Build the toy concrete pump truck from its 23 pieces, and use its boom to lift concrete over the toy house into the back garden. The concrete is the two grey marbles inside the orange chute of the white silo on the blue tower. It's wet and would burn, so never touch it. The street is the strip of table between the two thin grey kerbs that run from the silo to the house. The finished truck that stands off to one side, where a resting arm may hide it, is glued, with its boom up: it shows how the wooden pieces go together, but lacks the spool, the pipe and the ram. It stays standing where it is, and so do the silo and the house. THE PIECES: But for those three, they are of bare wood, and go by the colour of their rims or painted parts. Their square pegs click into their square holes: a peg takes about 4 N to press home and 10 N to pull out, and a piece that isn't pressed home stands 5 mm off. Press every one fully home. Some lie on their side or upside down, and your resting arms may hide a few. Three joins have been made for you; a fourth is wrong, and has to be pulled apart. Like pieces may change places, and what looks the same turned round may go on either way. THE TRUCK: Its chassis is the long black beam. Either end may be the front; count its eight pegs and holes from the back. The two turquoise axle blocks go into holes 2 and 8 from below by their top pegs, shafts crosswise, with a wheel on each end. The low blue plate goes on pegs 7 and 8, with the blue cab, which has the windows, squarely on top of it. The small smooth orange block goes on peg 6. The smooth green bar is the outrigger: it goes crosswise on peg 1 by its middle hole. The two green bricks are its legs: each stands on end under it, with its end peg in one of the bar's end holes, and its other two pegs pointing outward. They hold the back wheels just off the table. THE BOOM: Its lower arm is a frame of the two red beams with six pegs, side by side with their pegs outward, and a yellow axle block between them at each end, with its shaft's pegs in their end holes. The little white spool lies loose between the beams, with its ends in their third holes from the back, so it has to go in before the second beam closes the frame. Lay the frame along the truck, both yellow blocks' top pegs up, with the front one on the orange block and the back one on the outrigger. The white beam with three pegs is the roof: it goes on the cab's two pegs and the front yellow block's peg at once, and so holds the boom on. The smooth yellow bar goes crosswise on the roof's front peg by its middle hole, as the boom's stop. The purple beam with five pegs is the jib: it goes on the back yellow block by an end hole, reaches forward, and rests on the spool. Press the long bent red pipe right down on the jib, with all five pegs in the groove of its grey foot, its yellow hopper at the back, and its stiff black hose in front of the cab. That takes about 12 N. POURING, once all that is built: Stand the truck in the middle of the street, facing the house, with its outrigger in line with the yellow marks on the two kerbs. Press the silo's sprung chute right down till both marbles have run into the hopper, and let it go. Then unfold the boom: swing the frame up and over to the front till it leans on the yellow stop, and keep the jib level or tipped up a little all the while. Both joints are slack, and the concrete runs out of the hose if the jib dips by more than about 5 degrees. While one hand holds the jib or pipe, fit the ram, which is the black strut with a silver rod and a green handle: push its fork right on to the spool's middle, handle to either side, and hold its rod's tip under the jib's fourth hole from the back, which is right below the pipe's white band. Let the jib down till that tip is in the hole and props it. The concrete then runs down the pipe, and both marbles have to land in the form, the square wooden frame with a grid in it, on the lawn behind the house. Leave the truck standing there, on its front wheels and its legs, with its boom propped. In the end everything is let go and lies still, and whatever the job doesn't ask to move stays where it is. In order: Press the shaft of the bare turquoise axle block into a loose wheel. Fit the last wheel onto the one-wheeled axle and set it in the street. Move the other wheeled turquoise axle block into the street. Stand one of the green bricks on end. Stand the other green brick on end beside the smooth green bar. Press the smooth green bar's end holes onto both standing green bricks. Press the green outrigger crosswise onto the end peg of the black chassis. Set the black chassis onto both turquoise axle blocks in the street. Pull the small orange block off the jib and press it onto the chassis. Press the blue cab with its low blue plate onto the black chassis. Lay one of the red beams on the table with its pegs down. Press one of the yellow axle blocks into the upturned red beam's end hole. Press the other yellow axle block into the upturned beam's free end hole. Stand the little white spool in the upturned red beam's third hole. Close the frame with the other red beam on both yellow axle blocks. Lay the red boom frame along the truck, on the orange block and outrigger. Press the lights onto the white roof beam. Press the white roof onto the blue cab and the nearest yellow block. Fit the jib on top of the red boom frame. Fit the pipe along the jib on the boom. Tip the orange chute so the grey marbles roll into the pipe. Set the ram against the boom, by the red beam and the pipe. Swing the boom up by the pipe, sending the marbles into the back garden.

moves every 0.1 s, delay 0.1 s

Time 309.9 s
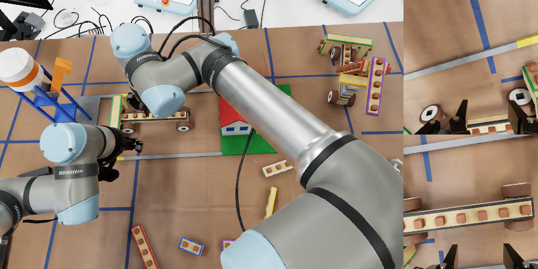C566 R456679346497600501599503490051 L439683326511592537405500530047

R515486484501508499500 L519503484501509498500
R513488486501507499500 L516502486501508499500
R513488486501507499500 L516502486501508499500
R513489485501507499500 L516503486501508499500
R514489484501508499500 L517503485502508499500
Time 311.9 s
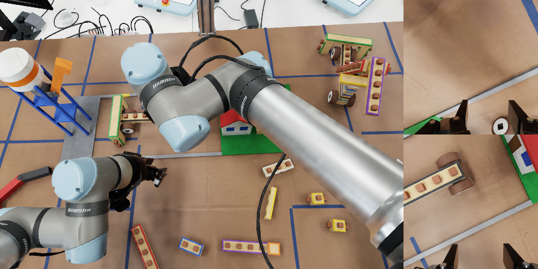C566 R473669326503600504591499459051 L459686307529589534420503560047

R516498483501508499500 L517502486501508499500
R516498482501508499500 L518503485501508498500
R516499481501508499500 L518503485501508498500
R516499481501508499500 L518503485501508498500
R517499481501508499500 L518503485501508498500
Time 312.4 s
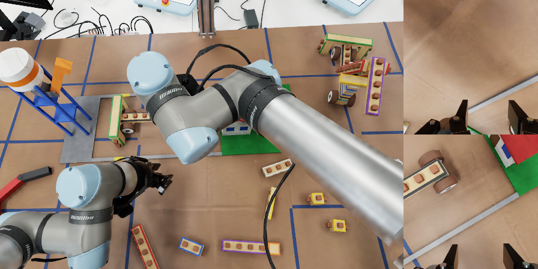C566 R478669321505600505587498452051 L464687302533589532426504567047

R516499482501508499500 L517502486501508499500
R516499483501508499500 L517502485501508499500
R516499482501508499500 L517502485501508499500
R516499482501508499500 L517502485501508499500
R516498482501508499500 L517503485501508498500
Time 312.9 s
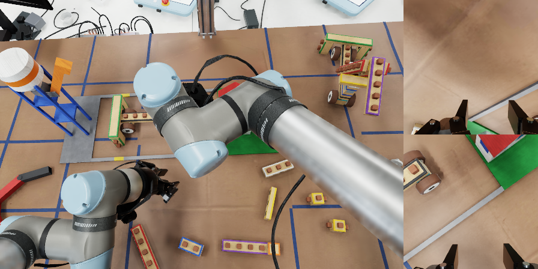C566 R482669316506600505583498444051 L469688298537588530431504573047

R516498481501508499500 L518503485502509498500
R516498481501508499500 L518503484502509498500
R516499481501508499500 L518503484501509498500
R515499482501507499500 L517503485501508499500
R516499483501507499500 L516503485501508499500
